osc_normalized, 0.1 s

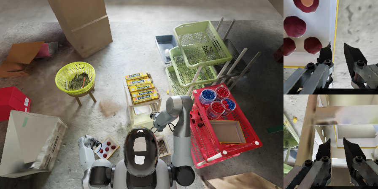R 524 -116 382, 64 8 -77, -17 98 -4, 19. L 342 412 86, 24 -21 -95, 66 75 0, 19. Camera -87 2 1666, 53 -1 -85, -2 -100 0

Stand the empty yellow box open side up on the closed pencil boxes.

[0.004, 0.005, -0.014, -0.025, -0.007, 0.032, 0.61, 0.002, -0.004, 0.000, 0.000, 0.000, 0.000, 0.61]
